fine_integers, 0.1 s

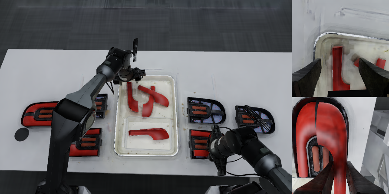R 141 -222 94, 1 10 -99, -100 -1 -1, 20. L 463 85 58, 14 -6 -99, 11 -99 7, 64. Camera 1 -2 856, 43 1 -90, 0 -100 -2
14147,-22158,9407,-21735,21499,1000,2007,46272,8501,5838,30666,1703,2100,6390

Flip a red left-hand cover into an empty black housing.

14267,-22439,9241,-21738,21580,841,0,46179,8406,5918,30725,1561,2096,6512
